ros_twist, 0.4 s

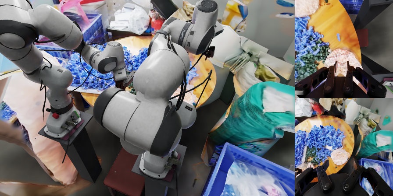R 354 -358 408, 50 3 -87, 1 -100 -2, 88. L 240 42 112, 1 -1 -100, -99 11 -1, 36. Camera -492 -427 920, 66 26 -71, 37 -93 0

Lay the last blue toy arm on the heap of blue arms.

right_twist: {linear: {x: 0.000, y: 0.000, z: 0.000}, angular: {x: 0.00, y: 0.00, z: 0.00}}
right_gripper: {position: 0.088}
left_twist: {linear: {x: 0.021, y: -0.152, z: -0.040}, angular: {x: 0.01, y: -0.01, z: 0.28}}
left_gripper: {position: 0.036}
